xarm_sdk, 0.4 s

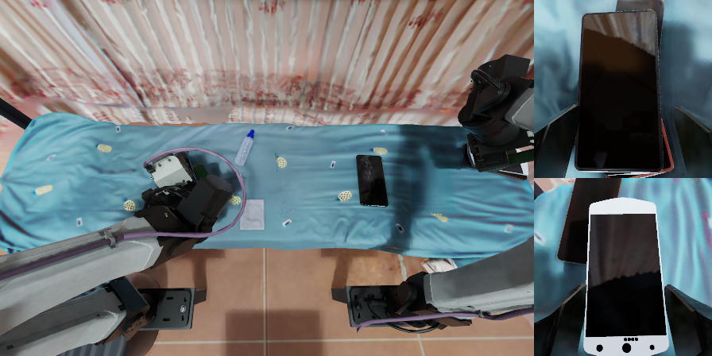R 317 -528 124, -9 -85 -52, -98 16 -8, 70. L 267 213 41, 76 46 -47, 53 -85 3, 87. Camera 56 7 563, 42 0 -91, -1 -100 0
right.set_servo_cartesian([316.6, -528.4, 124.2, -171.5, -58.4, -106.3])
right.set_gripper_position(682)
left.set_servo_cartesian([267.3, 213.2, 40.6, 176.9, -61.9, 34.6])
left.set_gripper_position(846)

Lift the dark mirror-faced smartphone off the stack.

right.set_servo_cartesian([287.2, -542.6, 118.3, -184.1, -63.6, -105.4])
right.set_gripper_position(473)
left.set_servo_cartesian([273.1, 219.0, 51.4, 174.6, -65.3, 39.3])
left.set_gripper_position(849)
